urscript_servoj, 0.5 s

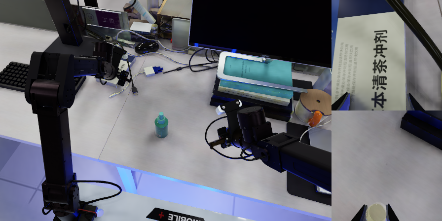R joints 33 78 40 -4 2 0, 310 -102 80, 59 37 -72, 54 -84 1, 20. L joints 5 119 81 -9 -1 18, 537 349 23, 63 6 -78, -16 -97 -20, 56. Camera -121 0 725, 59 12 -80, 20 -98 0
servoj([0.5837, 1.3693, 0.6908, -0.0772, 0.0353, -0.0029]) # right
rq_move(198) # right
servoj([0.0837, 2.0698, 1.4141, -0.1585, -0.0103, 0.3178]) # left
rq_move(91) # left

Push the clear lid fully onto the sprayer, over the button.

servoj([0.5957, 1.3655, 0.7579, -0.1525, -0.0434, -0.0816]) # right
rq_move(255) # right
servoj([0.1176, 2.0318, 1.2953, -0.1156, 0.0484, 0.3299]) # left
rq_move(93) # left
